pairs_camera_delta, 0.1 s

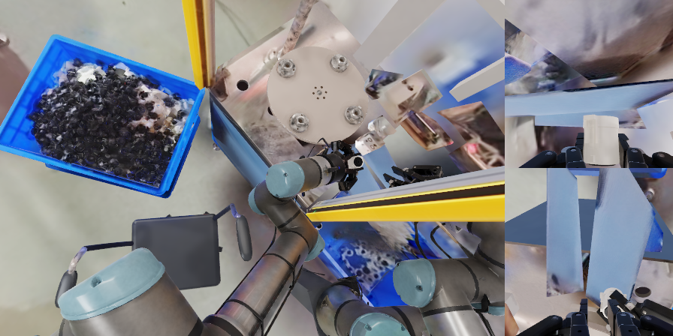R 368 17 679, -32 -35 88, -77 63 -3, 25. L 300 -18 747, 78 -15 61, -18 -98 -1, 37. Camera 1422, 13 -20 -97

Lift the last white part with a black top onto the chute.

R: position x=+0 y=+0 z=+0 grip=-1 | L: position x=+19 y=+9 z=+16 rotation rx=-0.1 ry=-0.2 rz=-0.1 grip=-37
